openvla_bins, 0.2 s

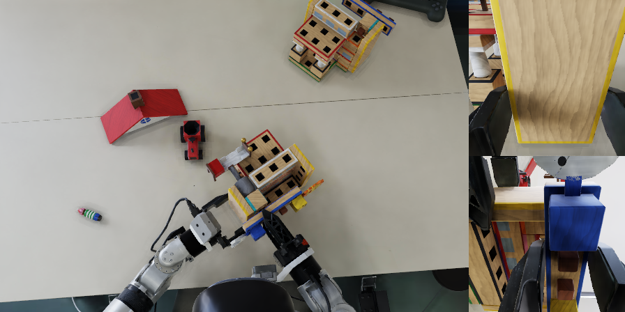R 59 115 827, -57 -77 28, 0 -34 -94, 31. L 15 107 901, 82 -55 19, 58 78 -25, 63. Camera 950, 0 -31 -95

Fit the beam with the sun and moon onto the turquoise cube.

127 127 128 128 128 128 53 130 130 127 128 130 131 150
